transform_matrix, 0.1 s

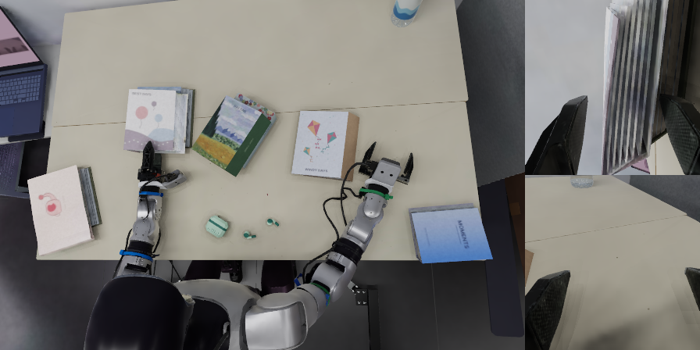R 349 -409 35, 89 -40 -21, -39 -92 5, 82. L 387 218 47, 100 0 -2, -2 16 -99, 51. Camera 134 -206 870, 19 14 -97, -1 -99 -15
right matrix: 0.216 -0.393 0.894 0.349 -0.035 -0.918 -0.395 -0.409 0.976 0.054 -0.212 0.035; gripper: 0.082
left matrix: -0.006 -0.022 1.000 0.387 -0.987 0.160 -0.003 0.218 -0.160 -0.987 -0.023 0.047; gripper: 0.051

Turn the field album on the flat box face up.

right matrix: 0.216 -0.394 0.893 0.349 -0.036 -0.918 -0.396 -0.409 0.976 0.053 -0.213 0.035
left matrix: -0.011 -0.015 1.000 0.389 -0.986 0.167 -0.008 0.214 -0.167 -0.986 -0.017 0.051; gripper: 0.052
